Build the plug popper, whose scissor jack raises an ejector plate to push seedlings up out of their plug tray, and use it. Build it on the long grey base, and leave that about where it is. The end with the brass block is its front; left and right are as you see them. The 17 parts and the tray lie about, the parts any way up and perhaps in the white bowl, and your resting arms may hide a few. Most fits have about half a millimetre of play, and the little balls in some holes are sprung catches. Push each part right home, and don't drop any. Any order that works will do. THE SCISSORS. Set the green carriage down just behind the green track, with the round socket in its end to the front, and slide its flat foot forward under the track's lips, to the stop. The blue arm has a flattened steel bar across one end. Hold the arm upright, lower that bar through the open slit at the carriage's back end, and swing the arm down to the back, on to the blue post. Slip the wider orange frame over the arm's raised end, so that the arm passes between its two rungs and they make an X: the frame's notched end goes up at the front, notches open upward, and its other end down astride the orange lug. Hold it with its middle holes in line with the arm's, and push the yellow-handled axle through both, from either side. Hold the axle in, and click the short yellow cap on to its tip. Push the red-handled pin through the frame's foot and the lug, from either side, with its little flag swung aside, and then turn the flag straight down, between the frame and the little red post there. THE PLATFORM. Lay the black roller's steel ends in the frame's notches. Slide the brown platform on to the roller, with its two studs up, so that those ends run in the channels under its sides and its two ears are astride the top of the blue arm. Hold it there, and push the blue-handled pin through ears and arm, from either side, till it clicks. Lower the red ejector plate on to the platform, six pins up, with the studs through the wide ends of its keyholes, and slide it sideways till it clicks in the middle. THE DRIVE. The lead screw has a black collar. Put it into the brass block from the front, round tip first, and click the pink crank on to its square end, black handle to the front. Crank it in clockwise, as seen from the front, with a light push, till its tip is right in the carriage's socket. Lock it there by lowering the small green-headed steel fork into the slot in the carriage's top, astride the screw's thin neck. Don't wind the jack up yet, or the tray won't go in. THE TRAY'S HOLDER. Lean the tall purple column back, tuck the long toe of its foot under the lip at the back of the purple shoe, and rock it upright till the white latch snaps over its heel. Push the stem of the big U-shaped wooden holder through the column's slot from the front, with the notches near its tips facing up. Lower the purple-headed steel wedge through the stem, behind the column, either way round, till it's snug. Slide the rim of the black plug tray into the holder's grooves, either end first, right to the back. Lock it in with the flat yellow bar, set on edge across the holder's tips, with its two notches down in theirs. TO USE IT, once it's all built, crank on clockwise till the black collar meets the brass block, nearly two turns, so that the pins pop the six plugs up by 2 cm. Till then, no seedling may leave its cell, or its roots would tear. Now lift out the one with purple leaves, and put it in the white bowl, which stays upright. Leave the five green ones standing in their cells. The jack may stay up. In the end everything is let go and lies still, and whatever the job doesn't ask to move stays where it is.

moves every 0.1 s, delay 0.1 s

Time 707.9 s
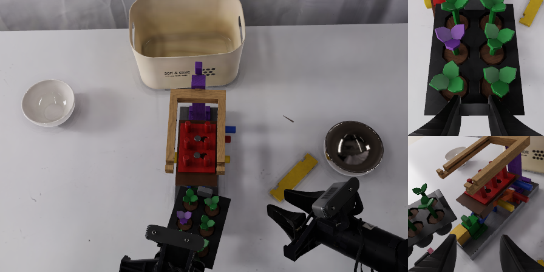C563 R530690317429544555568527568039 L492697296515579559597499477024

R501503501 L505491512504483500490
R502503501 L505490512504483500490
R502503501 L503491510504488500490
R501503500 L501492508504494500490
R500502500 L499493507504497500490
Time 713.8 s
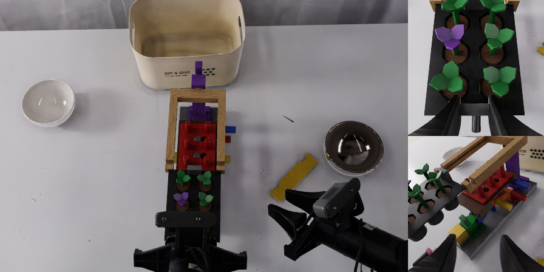C563 R530691317429544556569527567039 L494694303500577564600501498024

L501500505
L500500504
hold
hold
hold
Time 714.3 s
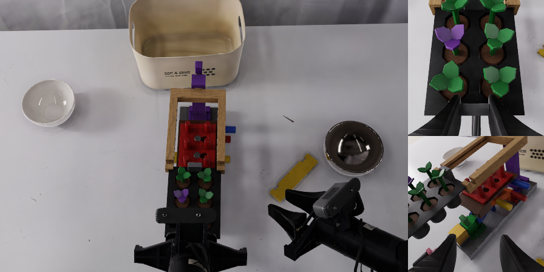C563 R530691317429544556569527567039 L494694304500577564600501498024

hold
L500500503
L501500506
L501500508
L501500508
L501500505
L501501505
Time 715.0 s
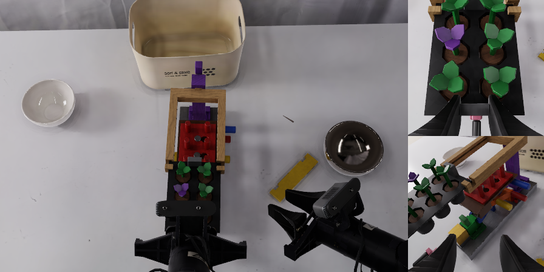C563 R530691317429544556569527567039 L494694307500577564600501498024

L501501506
L501501505
L501500502
hold
hold
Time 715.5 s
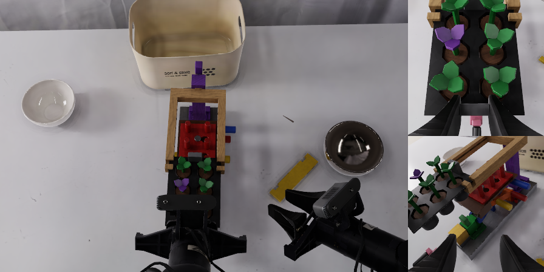C563 R530691317429544556569527567039 L494694309500577564600501498024

hold
L500500506
L500500513
L501499520
L502499523500501501490
L502500525
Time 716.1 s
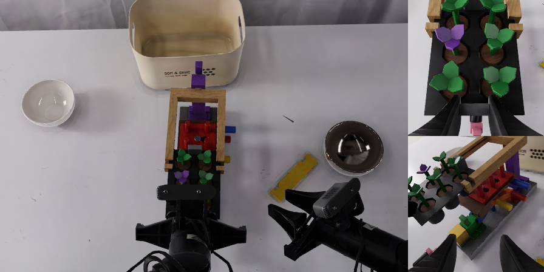C563 R530691317429544556569527567039 L494694313500577564600501498024

L501500527
L501501531
L502500531
L502499527
L501500524
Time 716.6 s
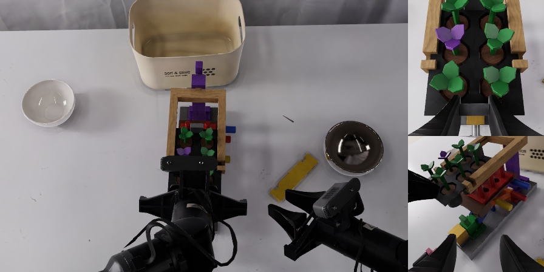C563 R530691317429544556569527567039 L495694324500577564600502498024

L501500520
L501500512
L502500509
L502500508
L502500509
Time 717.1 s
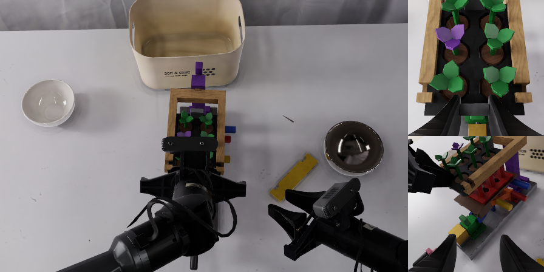C563 R530691317429544556569527567039 L495694331500577564600503498024

L501500509
L502500509
L502500509
L501500506
L501500503
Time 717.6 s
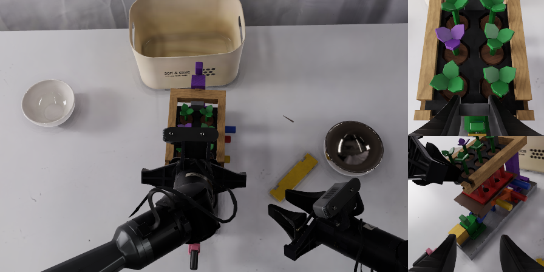C563 R530691317429544556569527567039 L495694335499577564600503498024

hold
hold
hold
L501500503
L501500506
L501500507
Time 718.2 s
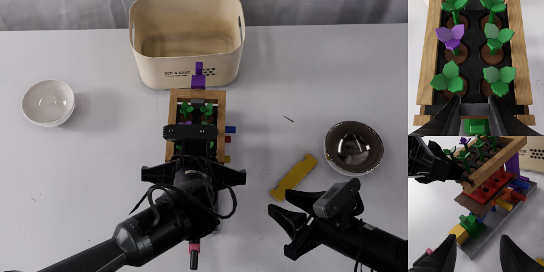C563 R530691317429544556569527567039 L495694336500577564600502498024

L501500507501500499490
L502500507
L502500507
L501500505
L501500503
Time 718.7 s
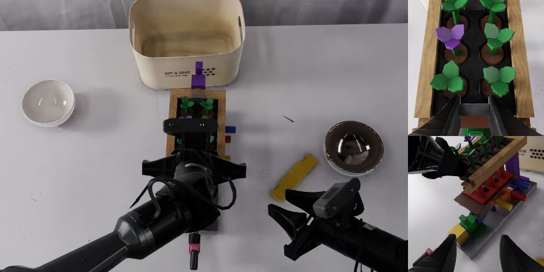C563 R530691317429544556569527567039 L495694339500577564600502498024

L500500502
L500500502
L500500502
L500500502
L500500501
L500500500499500500490
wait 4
